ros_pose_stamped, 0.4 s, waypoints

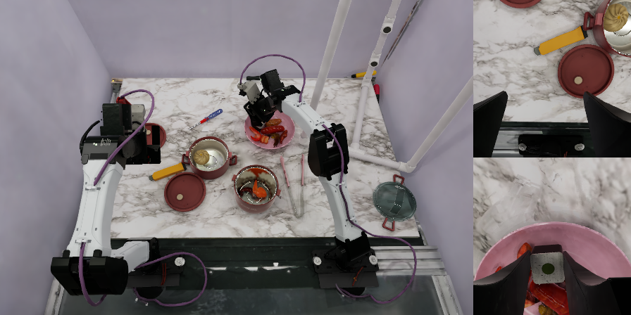R 525 -47 38, 33 47 -82, 81 -59 -2, 38. L 259 310 225, 57 1 -82, 2 -100 0, 86. Camera -169 51 972, 49 -2 -87, -1 -100 1
right_pose: {position: {x: 0.5250, y: -0.0465, z: 0.0382}, orientation: {x: -0.852, y: -0.429, z: -0.264, w: 0.143}}
right_gripper: {position: 0.0377}
left_pose: {position: {x: 0.2589, y: 0.3103, z: 0.2246}, orientation: {x: -0.955, y: -0.008, z: -0.298, w: 0.004}}
left_gripper: {position: 0.0862}

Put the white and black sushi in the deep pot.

right_pose: {position: {x: 0.5250, y: -0.0465, z: 0.0782}, orientation: {x: -0.851, y: -0.429, z: -0.267, w: 0.140}}
right_gripper: {position: 0.0303}
left_pose: {position: {x: 0.2584, y: 0.3103, z: 0.2249}, orientation: {x: -0.955, y: -0.008, z: -0.295, w: 0.003}}
